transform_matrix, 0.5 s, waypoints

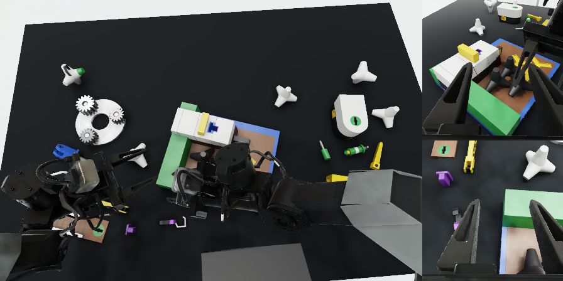R 308 115 121, 21 84 -49, 97 -24 0, 46. L 346 162 178, 37 -92 -10, -93 -37 -3, 53. Camera 230 41 677, 30 -2 -95, -7 -100 0
right matrix: 0.119 0.970 0.211 0.308 0.480 -0.242 0.843 0.115 0.869 0.001 -0.494 0.121; gripper: 0.046
left matrix: 0.010 -0.929 0.370 0.346 -0.100 -0.370 -0.924 0.162 0.995 -0.028 -0.097 0.178; gripper: 0.053

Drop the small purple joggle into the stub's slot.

right matrix: 0.089 0.981 0.172 0.217 0.488 -0.193 0.851 0.188 0.868 0.008 -0.496 0.047; gripper: 0.030
left matrix: 0.013 -0.929 0.371 0.346 -0.100 -0.370 -0.924 0.162 0.995 -0.025 -0.098 0.178
